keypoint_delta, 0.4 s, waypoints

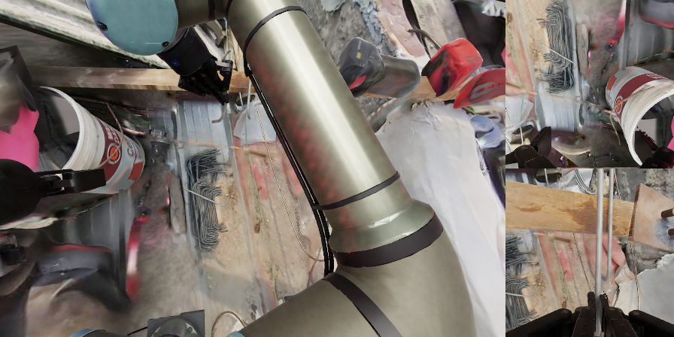R -43 404 346, 46 89 4, 89 -45 -9, 7. L -286 370 131, -8 89 46, -99 -2 -13, 88. Camera 887, 5 92 39, 100 -6 0

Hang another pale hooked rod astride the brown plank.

R510542561507497500494503502
